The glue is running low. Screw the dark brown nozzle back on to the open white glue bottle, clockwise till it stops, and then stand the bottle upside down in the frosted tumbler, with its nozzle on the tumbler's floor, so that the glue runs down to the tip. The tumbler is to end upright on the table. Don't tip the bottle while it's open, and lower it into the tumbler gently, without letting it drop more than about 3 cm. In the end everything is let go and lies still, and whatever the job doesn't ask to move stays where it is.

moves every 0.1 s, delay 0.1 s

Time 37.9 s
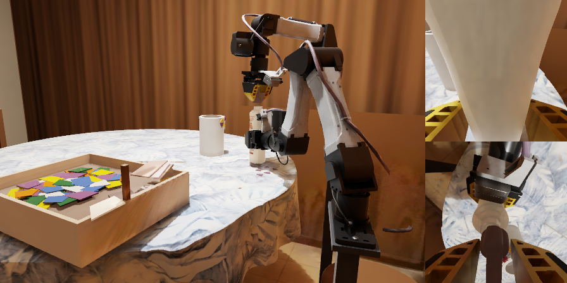C512 R537526529495600499416495445033 L538559532471510595596500530055

R502508503502501495490
R502508503502501495490
R502508503502501495490
R502508503502501495490
R501507503501501496490
R500504503
R501502502
hold
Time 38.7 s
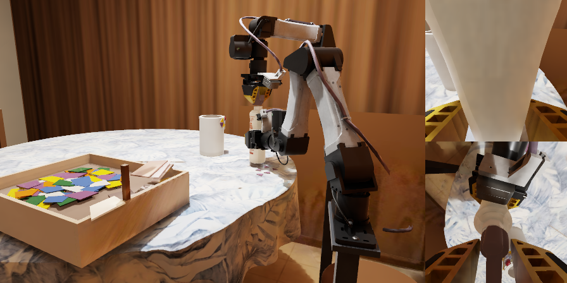C512 R537528530499600500416499446033 L538559532471510595596500530055

hold
R502502501
R503504501501500498490
R503507501
R503510501
R504511501
R503511501
R503510501501500498490
R503508501
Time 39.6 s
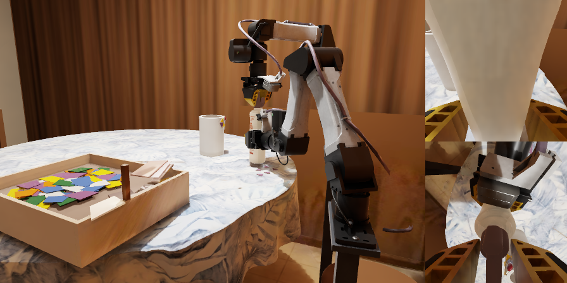C512 R538531530501600500416501446033 L538559532471510595596500529055

R503509501
R503512501
R503512502
R500500500500500500490
hold
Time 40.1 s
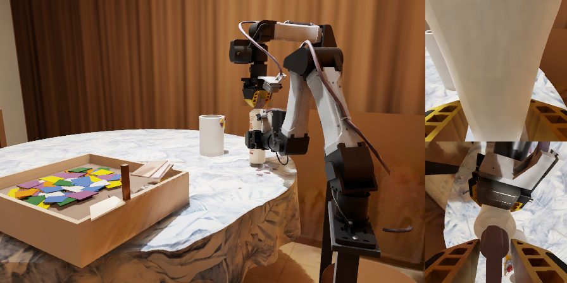C512 R538531530500600500416499446033 L538559532471510595596500530055

hold
R498500500
R498501500499522501490
R499502500499544500490
R501503500499563499490
R501504500498572499490
R501505500498577499490
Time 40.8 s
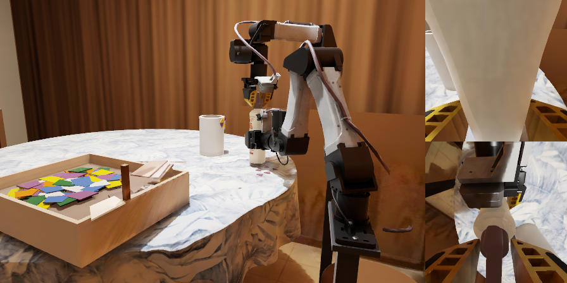C512 R538531530500600500402500480033 L538559532471510595596500530055

R502506500498579499490
R502507500498580499490
R502507500498580499490
R501506499499581500490
R501505499499582500490
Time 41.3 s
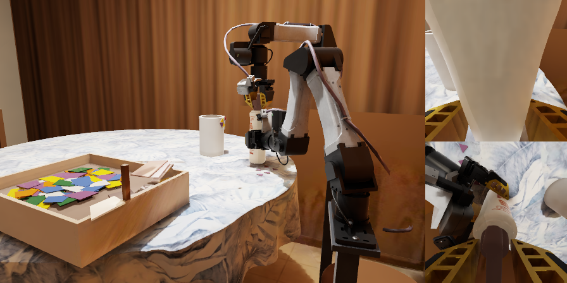C512 R539533530501600500425501567033 L538559532471510595596500529055

R501504499498582500490
R500506498498583500490
R500506498498584500490
R500500500500500500490
R500500500500500500490
